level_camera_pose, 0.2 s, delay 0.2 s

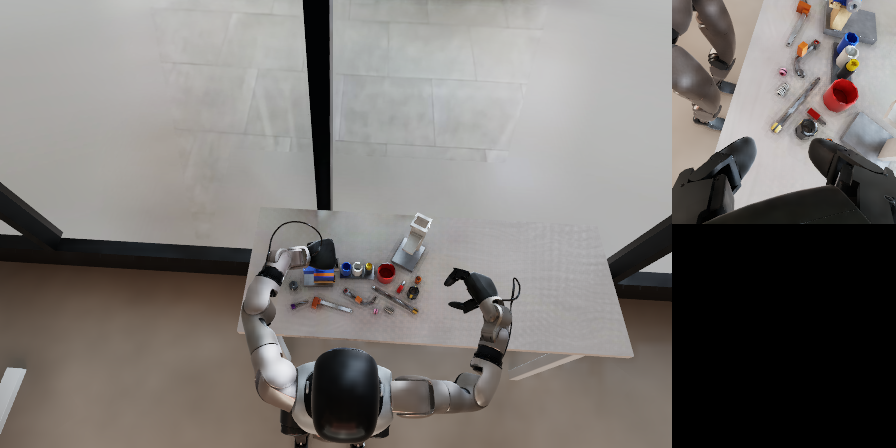R 321 1064 369, -64 77 4, -13 -16 98, 42, tips -13 57 129, -14 108 127, -47 42 59. L -42 1117 483, -16 94 29, 99 17 -2, 16, tips 5 73 122, 7 96 129, 45 42 56. Camera 1254, 1 88 48, 100 -1 0
R580766342436577504487484598042t500500500i500500500m500500500 L490779371484594529599517498016t500500500i500500500m500500500

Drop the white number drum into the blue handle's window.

R580766342436577504487484598039 L490780371484594529599517499000
